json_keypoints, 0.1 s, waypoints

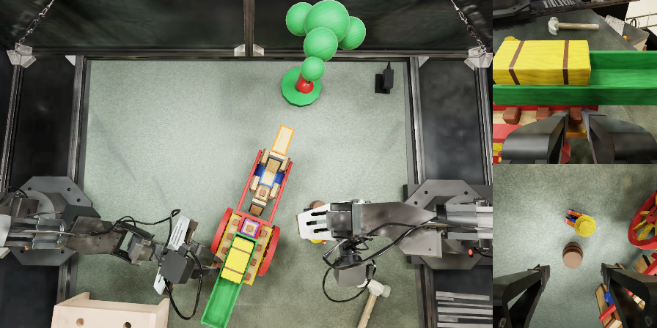R 12 -167 127, 0 0 -100, -14 99 0, 57. L -89 63 103, -30 -82 -49, -94 34 -1, 11. Camera 14 -3 861, 15 1 -99, 1 -100 0
{"right": {"points": [11.6, -167.4, 247.4, 17.3, -205.0, 127.3, 6.6, -128.7, 127.6]}, "left": {"points": [-53.2, 161.6, 161.8, -103.4, 68.8, 102.5, -74.1, 58.1, 102.7]}}

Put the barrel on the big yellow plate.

{"right": {"points": [12.7, -176.1, 206.4, 44.5, -207.0, 88.2, 22.3, -132.2, 88.5]}, "left": {"points": [-52.3, 162.3, 160.7, -97.7, 67.4, 102.2, -78.9, 60.4, 102.4]}}
